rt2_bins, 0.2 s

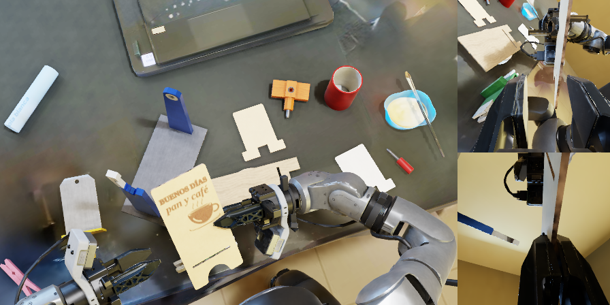R 224 -20 191, 16 95 26, -67 -9 73, 3. L 226 100 187, 1 -97 -25, -67 -20 71, 32. Camera 96 35 979, 26 -15 -95, -49 -87 0

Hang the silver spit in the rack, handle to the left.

0 128 128 128 128 128 128 255 131 141 113 142 114 149 148
